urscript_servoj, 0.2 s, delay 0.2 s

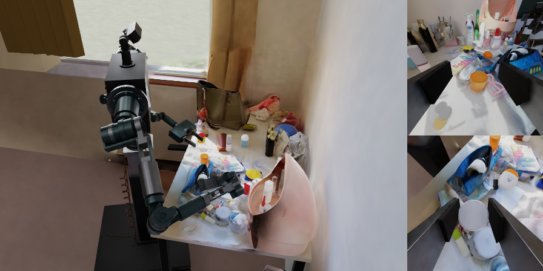R joints -75 31 63 -106 98 81 -77, 334 -305 137, -14 62 -77, 98 20 -1, 36. L joints -50 -80 135 -123 8 12 14, 318 92 112, 67 -69 -26, -71 -70 1, 63. Camera 149 -1369 1162, 11 82 -56, 99 -14 0
servoj([-1.3130, 0.5346, 1.1076, -1.8570, 1.7096, 1.4055, -1.3484]) # right
rq_move(139) # right
servoj([-0.8649, -1.3939, 2.3497, -2.1421, 0.1329, 0.2067, 0.2359]) # left
rq_move(53) # left

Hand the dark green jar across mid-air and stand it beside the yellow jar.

servoj([-1.0788, 0.9007, 0.9970, -1.8016, 1.4799, 1.5426, -1.1281]) # right
rq_move(153) # right
servoj([-1.5266, -1.2252, 2.6965, -1.9997, -0.2724, 0.3616, 0.1728]) # left
rq_move(58) # left
